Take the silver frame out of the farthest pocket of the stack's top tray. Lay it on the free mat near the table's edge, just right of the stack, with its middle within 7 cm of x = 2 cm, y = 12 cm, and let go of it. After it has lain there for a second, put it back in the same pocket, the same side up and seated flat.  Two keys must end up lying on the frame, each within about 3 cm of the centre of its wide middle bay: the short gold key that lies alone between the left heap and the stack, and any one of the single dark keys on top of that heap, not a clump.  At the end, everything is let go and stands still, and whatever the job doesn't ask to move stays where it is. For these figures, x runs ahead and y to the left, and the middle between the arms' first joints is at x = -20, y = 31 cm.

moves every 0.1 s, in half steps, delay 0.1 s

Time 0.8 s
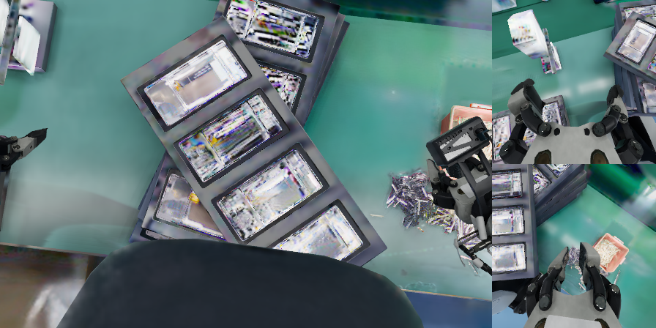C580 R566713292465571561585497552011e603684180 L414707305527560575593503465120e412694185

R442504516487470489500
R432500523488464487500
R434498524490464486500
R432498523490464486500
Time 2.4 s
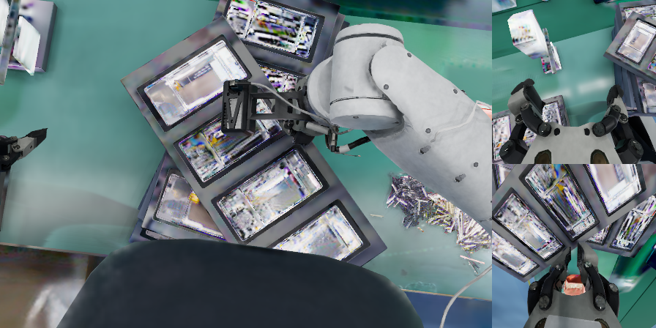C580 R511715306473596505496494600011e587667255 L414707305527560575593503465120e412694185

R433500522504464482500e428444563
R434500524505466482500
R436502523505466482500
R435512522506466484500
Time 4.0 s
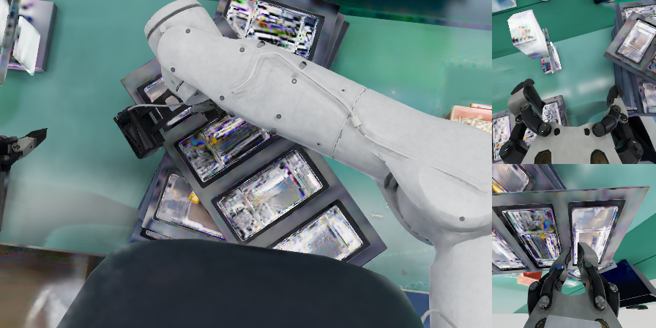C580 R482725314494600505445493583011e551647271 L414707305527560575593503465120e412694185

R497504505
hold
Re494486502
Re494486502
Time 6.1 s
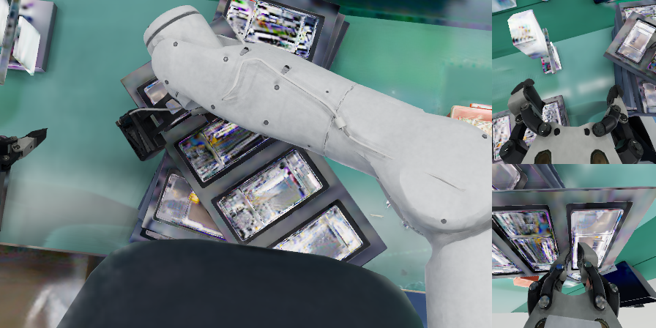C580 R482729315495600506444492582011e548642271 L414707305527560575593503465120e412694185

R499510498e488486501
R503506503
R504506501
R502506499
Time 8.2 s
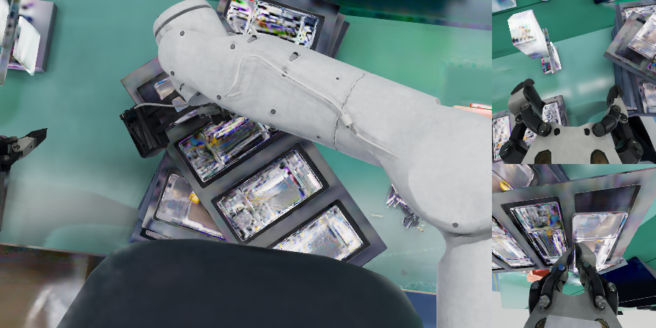C580 R489723312498600502454497589004e552632271 L414707305527560575593503465120e412694185

R564496475497520497498e553472496
R571498471495520497498
R549498483498514499498
R547498481499514498498
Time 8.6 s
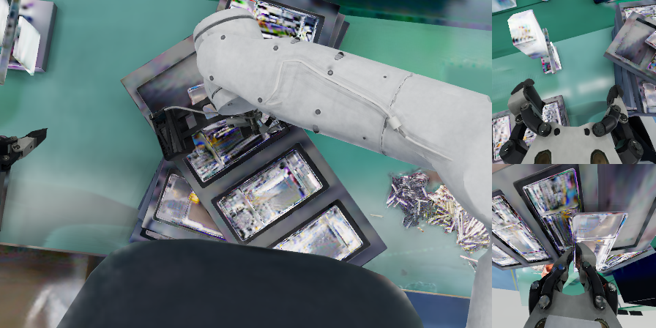C580 R500723307500600500466500594004e563627271 L414707305527560575593503465120e412694185

R559498474499520498498
R571498471500522500498
R547498481500514500498
R546500479500516500498e550506486
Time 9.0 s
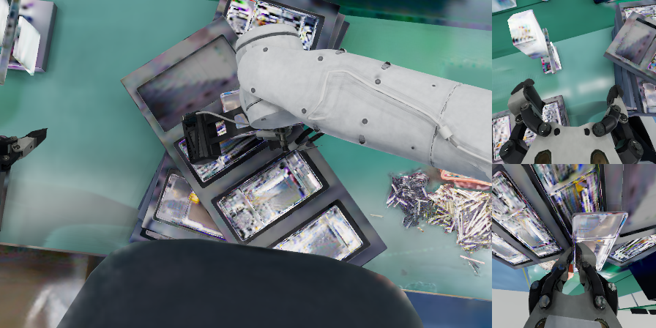C580 R511723302500600500479500598004e574626268 L414707305527560575593503465120e412694185

R557500472500522500498e565508478
R568500467498522501498
R544498478498514501498
R546498479500516500498
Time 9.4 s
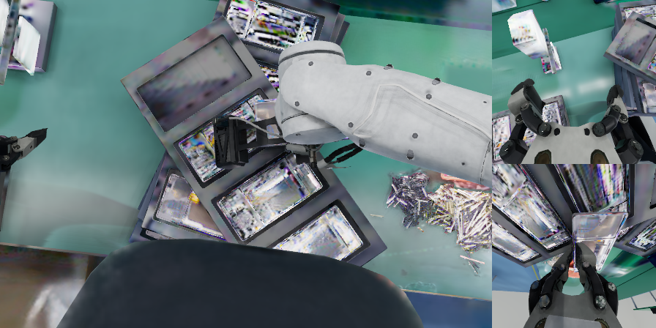C580 R522723298500600500492500600004e585626264 L414707305527560575593503465120e412694185

R557498474500520500498
R570500469499522498498
R546498479500516500498e547508473
R546498477500516500498e547512469
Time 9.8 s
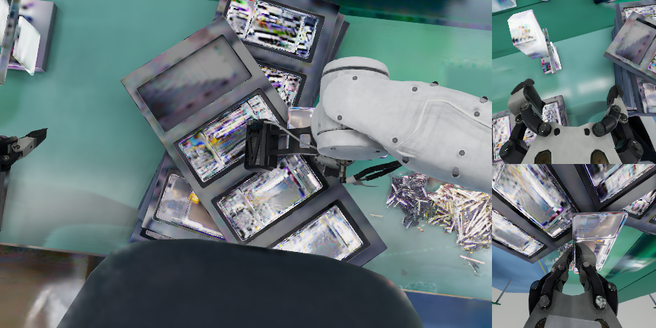C580 R533723293501600500506500600004e594625258 L414707305527560575593503465120e412694185

R555500473500520500498
R566500468500522500498
R544498480500516500498
R546498479500516500498
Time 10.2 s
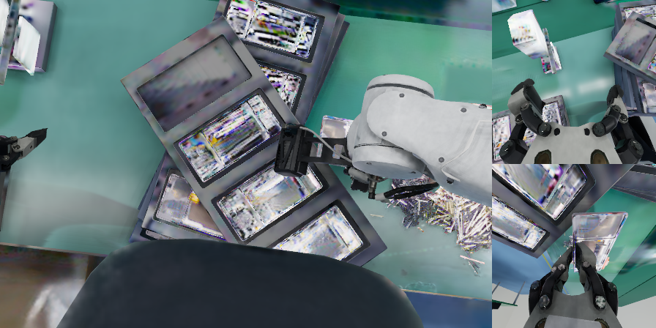C580 R543723288500600500519500598004e603626251 L414707305527560575593503465120e412694185

R557498474500520500498
R570500469500524500498
R544498480500516500498
R544498478500516500498
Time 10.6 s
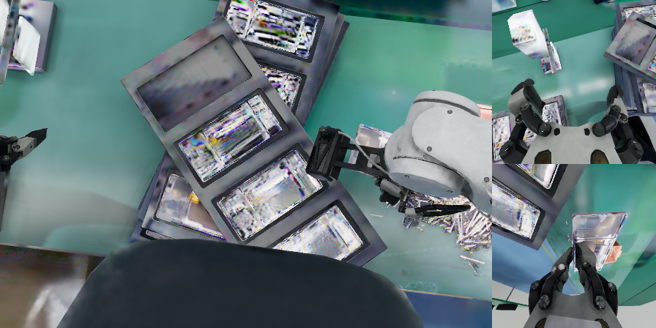C580 R554723284500600500532500595004e611627242 L414707305527560575593503465120e412694185

R555498475500520500498
R568500469500524500498
R544498480500516500498
R544500478500516500498
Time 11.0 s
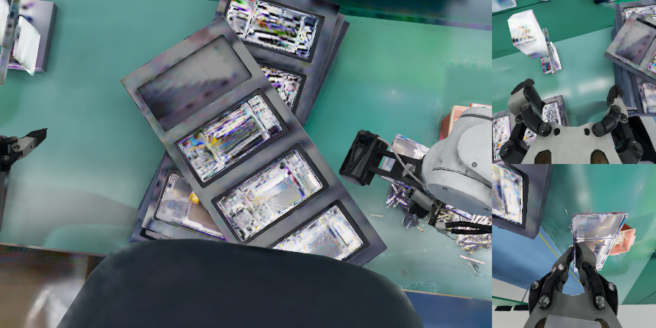C580 R566723278500600500545500589004e619629230 L414707305527560575593503465120e412694185

R555502473500520500498
R568504467500526500498
R542502480501516502498
R534518479501516502498
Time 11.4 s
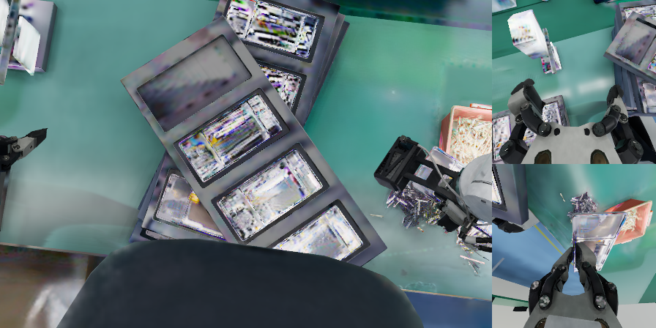C580 R577723273500600500557500582004e623632218 L414707305527560575593503465120e412694185

R540534471500522500498
R545546461498526501498
R524528475500552500498
R507510488500580500498
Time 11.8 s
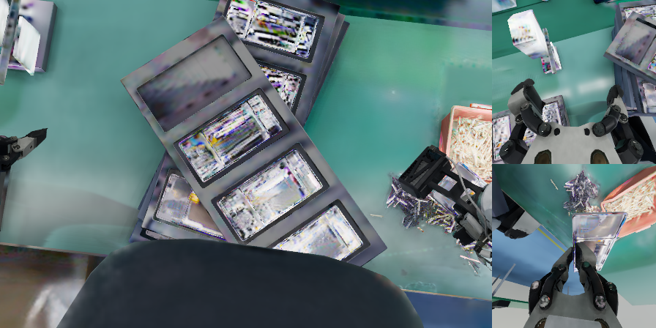C580 R584730268501600500576499565004e625635211 L414707305527560575593503465120e412694185

R498500499500592500498
R498500499501598502498
R500498500501598502498e501518489
R502500499500600500498
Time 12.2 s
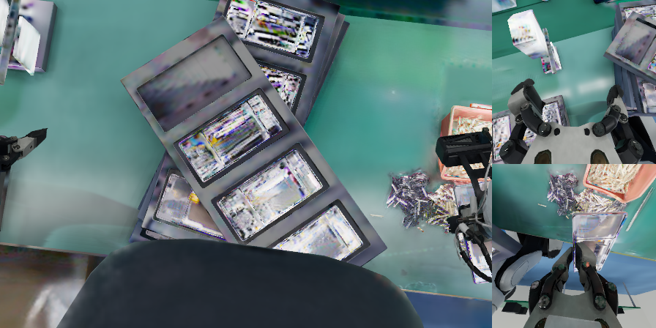C580 R583730268500600500600500498004e625636210 L414707305527560575593503465120e412694185

R499502498500600500498
R527496493499604496498
R506498500499558498498
R521492503500580492498e483400544
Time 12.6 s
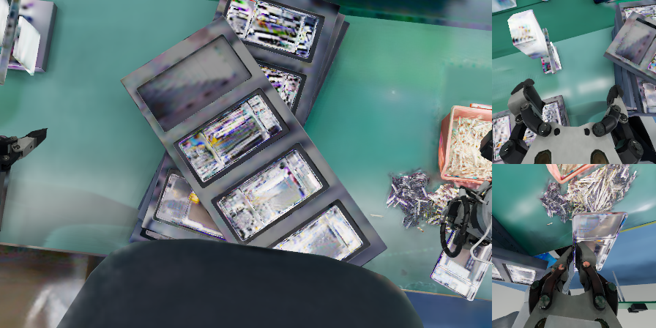C580 R580731268496600499586503450004e625634210 L414707305527560575593503465120e412694185

R532490502499610490498e489436520
R528492497495626491498e493462506
R526496489492638492498e495470503
R522526475489620490498e491480521
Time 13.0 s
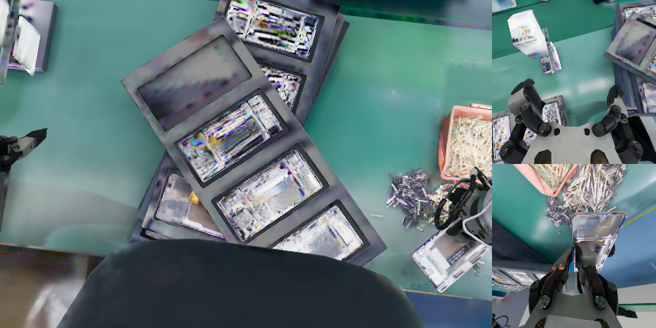C580 R580730271495600505552507415004e623625216 L414707305527560575593503465120e412694185

R519556462487600491498e489492536
R512580451485576492498e489508544
R508560459488536493498
R484548477493516498498
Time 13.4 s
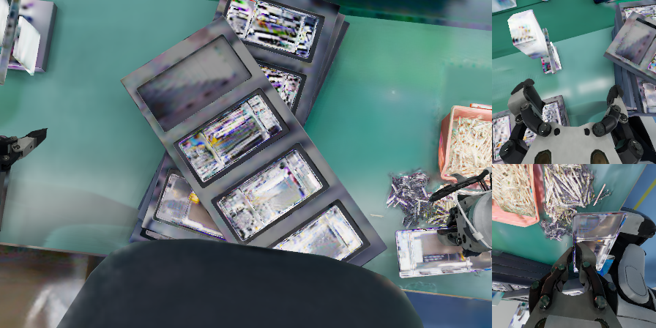C580 R581741265500600500507500400004e621625222 L414707305527560575593503465120e412694185

R467552494496520501498
R463564485494520500498
R478540487496510499498
R470532489494508502498
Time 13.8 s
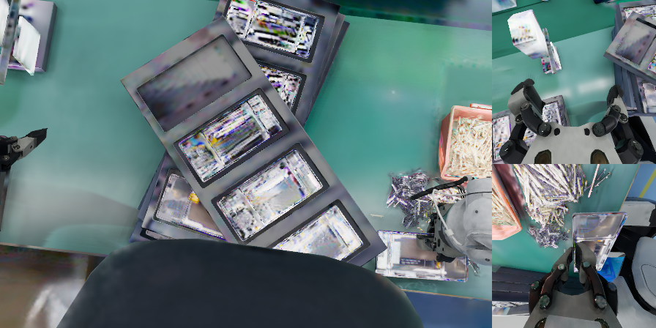C580 R576751264500600498494498400004e618629232 L414707305527560575593503465120e412694185

R460534498496514501498
R460534496496510499498
R467528494496508501498e486530525
R479518497e494522510
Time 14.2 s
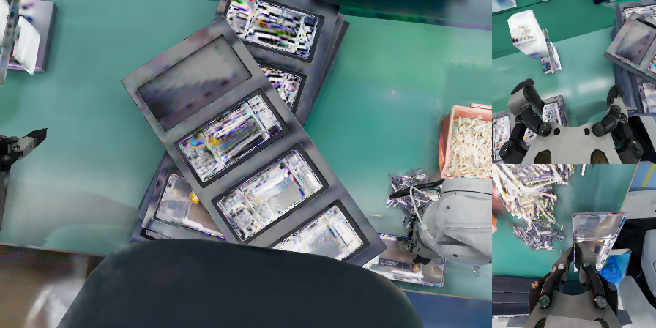C580 R569756264499600496486496401004e614632239 L414707305527560575593503465120e412694185

R485516498498504501498
R489518499
R489518499498502501498
R491514498
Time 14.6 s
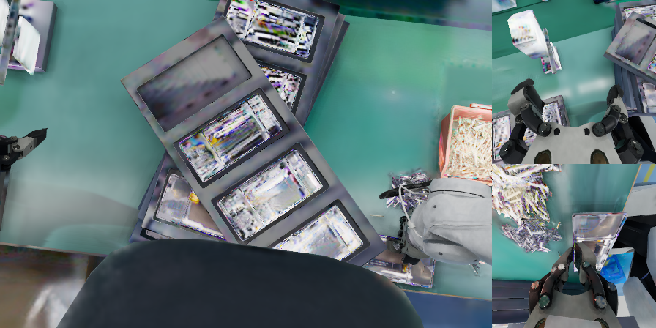C580 R567760264499600494483494402004e612636241 L414707305527560575593503465120e412694185

R492512502
R492510500
R490510501498502501498
R490510501
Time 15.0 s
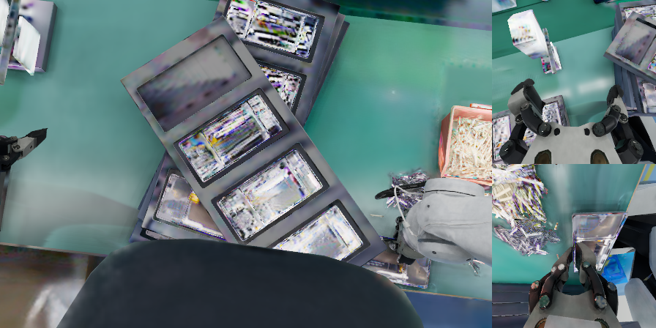C580 R565763264499600493482493402004e611638243 L414707305527560575593503465120e412694185

R494508502
R496504501499500502514
R496502501501500502508
hold
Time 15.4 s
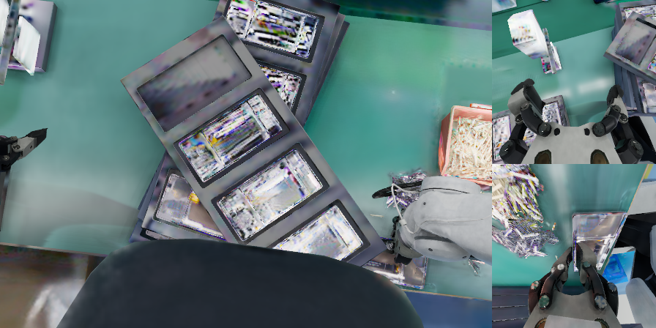C580 R565764264499600493482493402012e610638244 L414707305527560575593503465120e412694185

hold
R498498499
R498498499
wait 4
R502490499
R501478498
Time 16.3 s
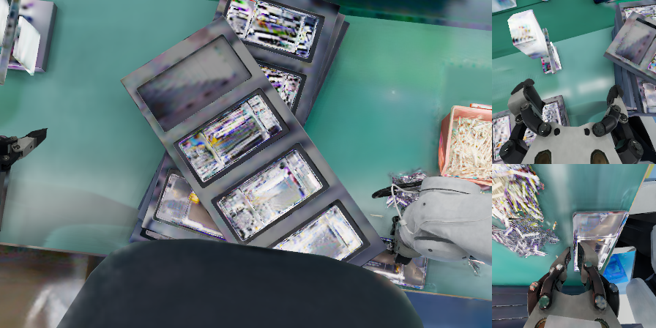C580 R564763264498600494482493402011e611638244 L414707305527560575593503465120e412694185

R497482513501498502500
R493490529504496507500
R488498539506494507500
R487500535505494503500
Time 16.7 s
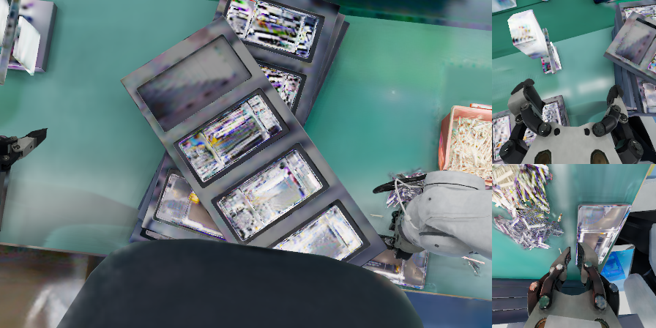C580 R563761267495600495485494401011e611637243 L414707305527560575593503465120e412694185

R485502529502496501500
R492502517
R493504512502498499500e497510503
R490506509e495512505
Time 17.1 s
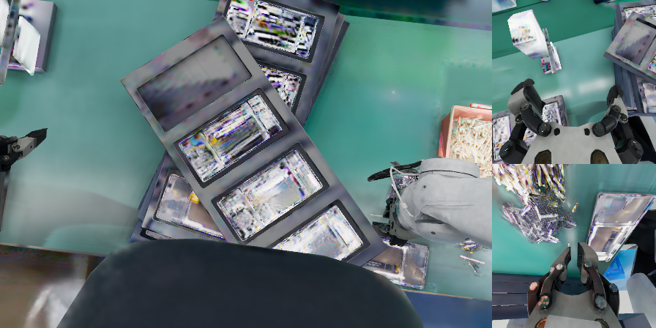C580 R560761272494600497488496401011e609637246 L414707305527560575593503465120e412694185

R490506509502498499500
R492506508
R492506510500498500500
R492506510
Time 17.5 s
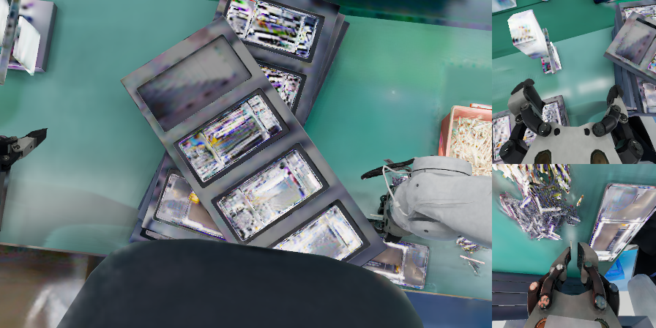C580 R559762274494600497489497401011e608639247 L414707305527560575593503465120e412694185

R494504508502498499500
R495502505
R499502502
hold
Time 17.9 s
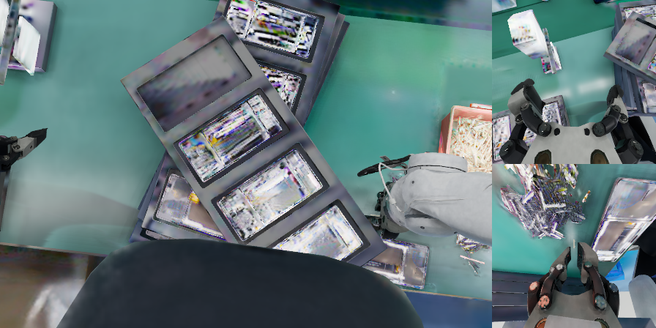C580 R558762275494600498490497401011e607639248 L414707305527560575593503465120e412694185

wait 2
R500506500
R498510501499504498500
R500508500
R500508500
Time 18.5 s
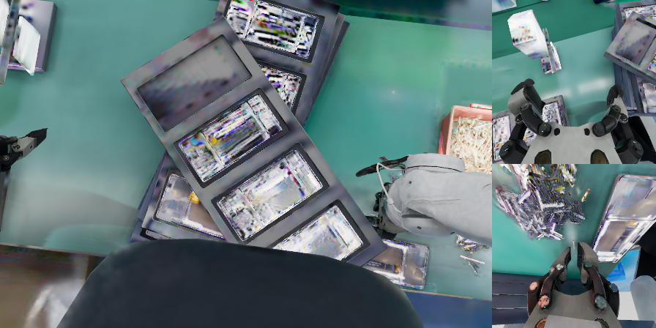C580 R557763275494600498488497401011e607640249 L414707305527560575593503465120e412694185

R502508501
R500508500
R501506502
R500506500
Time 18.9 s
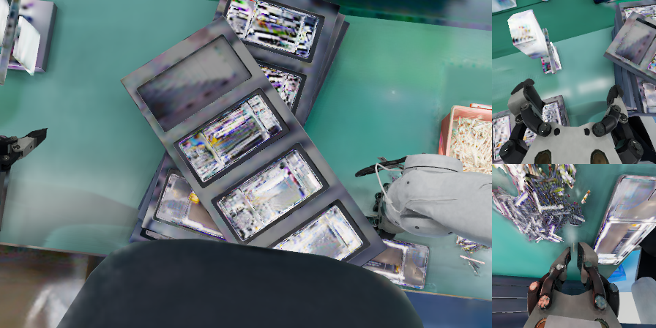C580 R558765275495600498488497401011e606641249 L414707305527560575593503465120e412694185

R501504502
R500500500
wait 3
R500502500
R500504500
R500504500500500500490
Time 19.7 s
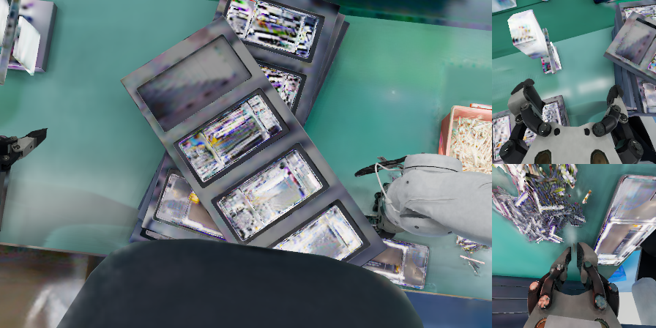C580 R558765275495600498488497401010e606641249 L414707305527560575593503465120e412694185

R500506500500500500490
R499500496
R501494498
R514478484499500504500
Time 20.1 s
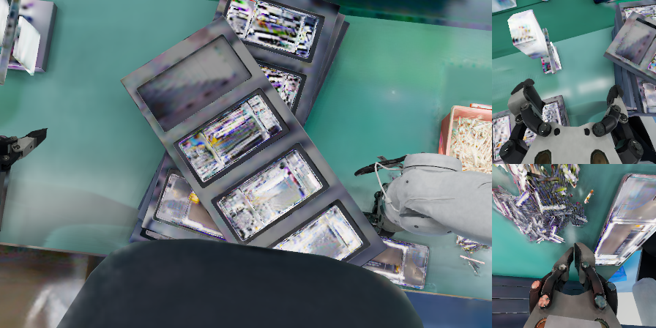C580 R557765275494600498488498401001e607640248 L414707305527560575593503465120e412694185

R527464470500500508500
R521476478
R506492492
hold
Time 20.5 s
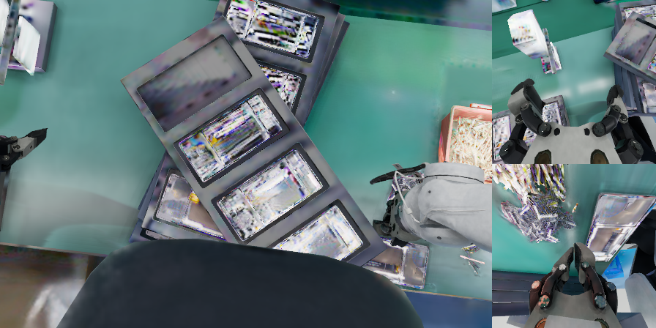C580 R561761272491600498488497401001e612638242 L414707305527560575593503465120e412694185

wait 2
R501498481502496506500
R503498466503492512500
R503502458501494512500
R501504465502496508500
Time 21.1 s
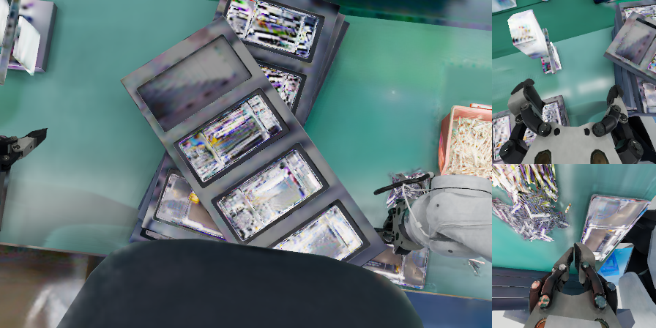C580 R561760267485599500493499400001e614638239 L414707305527560575593503465120e412694185

R498504469502496506500
R498502476502496506500
R499504482
R498504486
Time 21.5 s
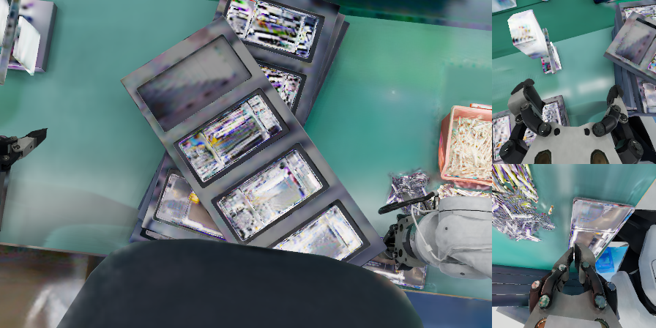C580 R561761262482598501496500400001e617638235 L414707305527560575593503465120e412694185

R497504488499498502500
R496506486e505510488
R498508486501498502500e507510488
R497506488
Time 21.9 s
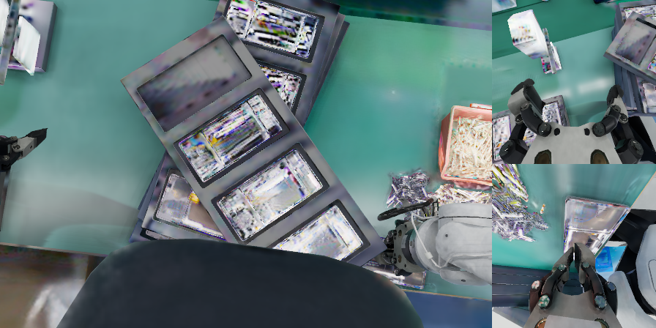C580 R560762260480598501497500400001e617639233 L414707305527560575593503465120e412694185

R498502492501500502514
R499502496500500500510
R501502498500500500506
hold
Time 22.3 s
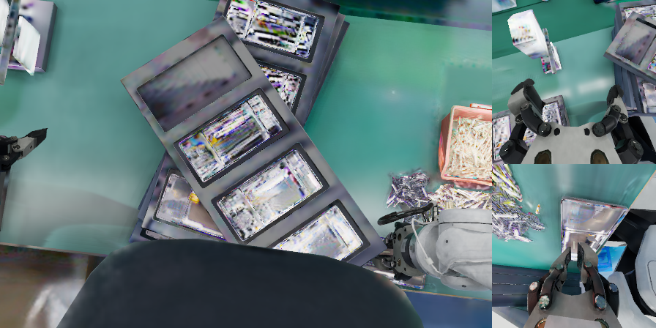C580 R560762259480598501497500400011e618639232 L414707305527560575593503465120e412694185

hold
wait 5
R505488503499490498500
R512476507499478498500
R515478519501470498500
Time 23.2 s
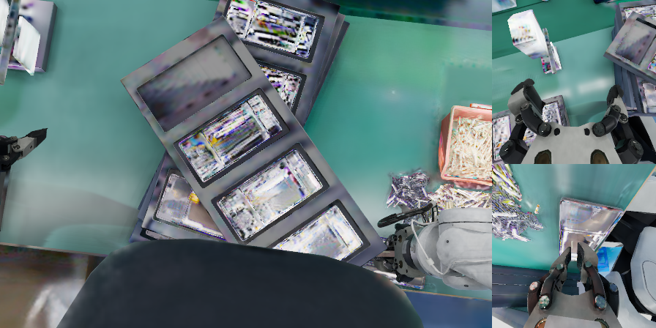C580 R561760259480598498506499400010e618638233 L414707305527560575593503465120e412694185

R516486523503466495500
R519494524502464493500
R517496524503462495500
R517498524503462495500e492498515
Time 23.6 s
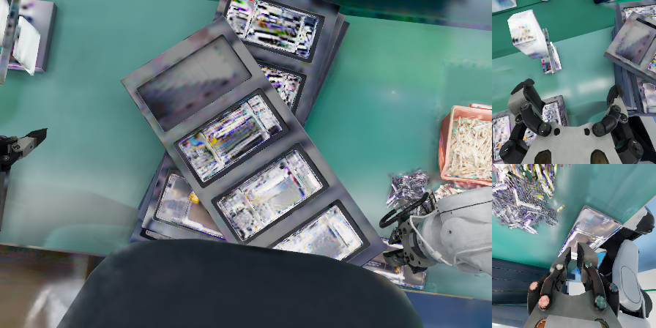C580 R564759262484599494532500405010e616635236 L414707305527560575593503465120e412694185

R518496522502464493500e493498512
R514496523505464495500
R514496523505462497500
R516498523505462495500
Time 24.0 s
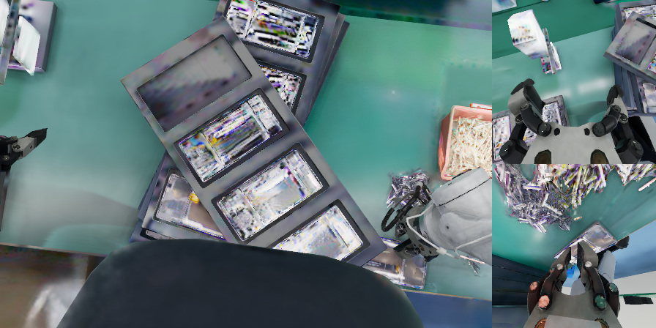C580 R567758265489599493557500418010e614634239 L414707305527560575593503465120e412694185

R518498522505464495500
R516496523503464495500
R518496522505462495500
R518496522505462497500
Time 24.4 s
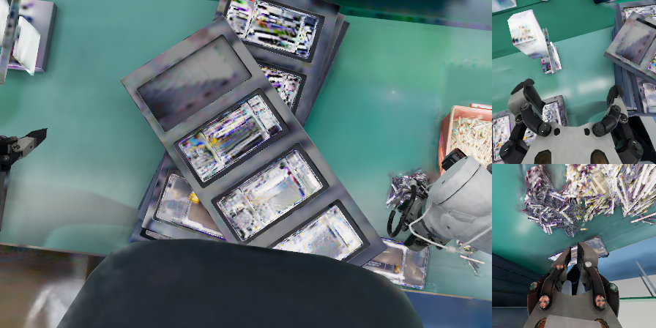C580 R570758269495600493578500437010e611631243 L414707305527560575593503465120e412694185

R518496520505464497500
R517498524507464496500
R514498523505462497500
R516502521505464497500
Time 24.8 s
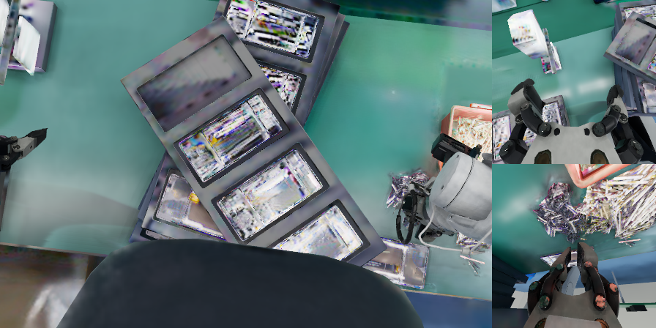C580 R573758272498600496592500461010e608628247 L414707305527560575593503465120e412694185

R513504519505468497500
R510504514503478497500
R506504513504484499500e499504502
R505506511502484499500e501506502
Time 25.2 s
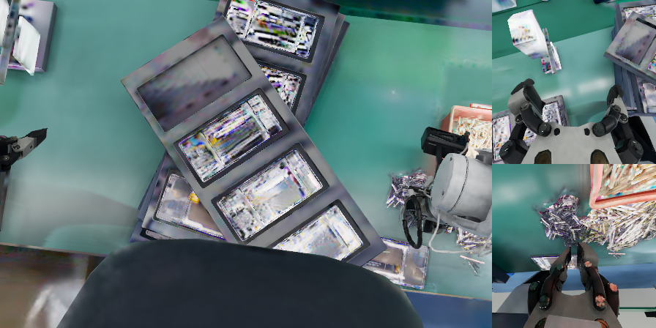C580 R576759275500600499598500478010e605627250 L414707305527560575593503465120e412694185

R503508510502484499500
R503508512504484499500
R503508510502486499500
R502506506500492500500
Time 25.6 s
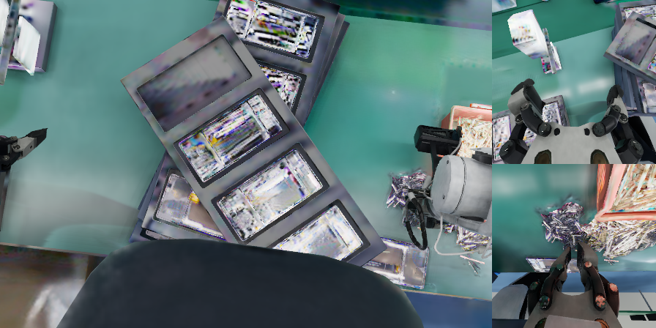C580 R576760276500600500599500489010e604627250 L414707305527560575593503465120e412694185

R501502504
hold
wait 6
R499504502
R497508505
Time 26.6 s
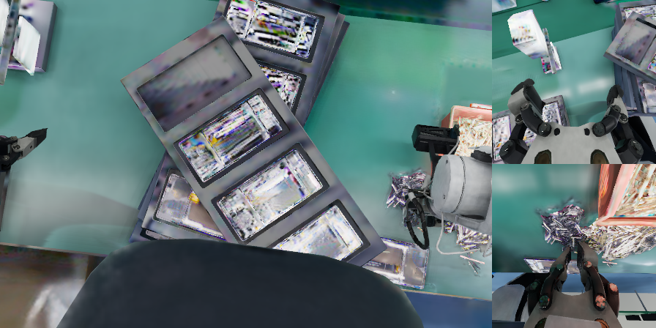C580 R577761277500600500600500490010e603628251 L414707305527560575593503465120e412694185

R497508505
R499508502
R498508501
R498508501
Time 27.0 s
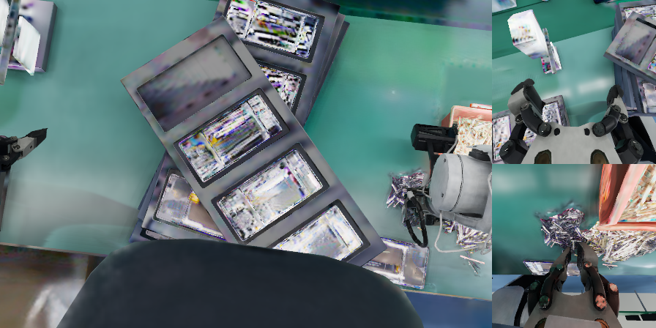C580 R577763277500600500600500490010e603629252 L414707305527560575593503465120e412694185

R499506502
R499506502
R498506501
R498504501
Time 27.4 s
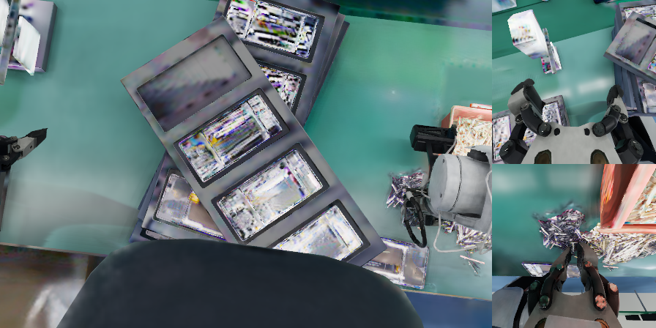C580 R577764277500600500600500490010e603630252 L414707305527560575593503465120e412694185

R500500500
hold
R500498500
hold
R500502500
R499504498
R499504498500500500491
R498504499500500500491
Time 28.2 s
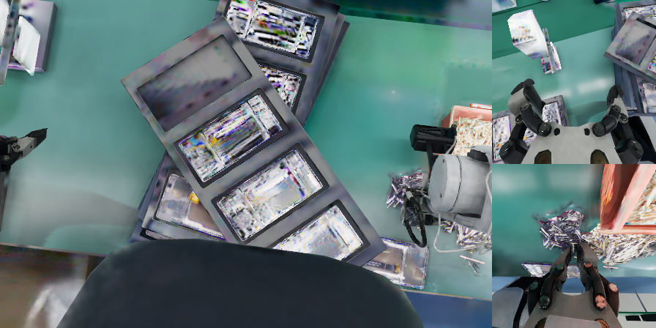C580 R576764278500600500600500490003e602630252 L414707305527560575593503465120e412694185

R501498498
R502494499
R494488487498506501500
R487486476498510501500
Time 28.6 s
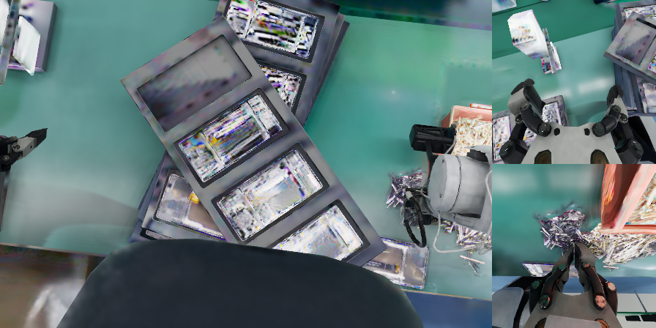C580 R576763277500600499599499489001e603629252 L414707305527560575593503465120e412694185

R485486475498510501500
R485488481498508501500
R488490487500508500500
R491492490501506502500
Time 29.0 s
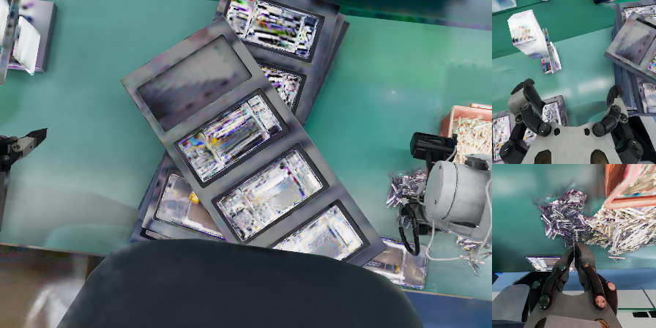C580 R574761273501600498598499483001e605628250 L414707305527560575593503465120e412694185

R491494490
R492494492500504500500
R493494489500506500500
R492494492500506500500e511504489
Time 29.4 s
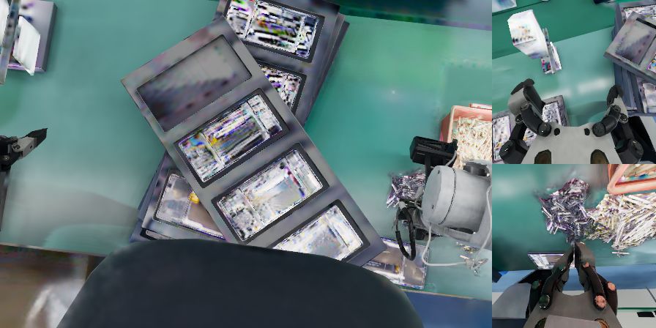C580 R572759271500600498598499480001e606628249 L414707305527560575593503465120e412694185

R495496495
R495498497
hold
hold
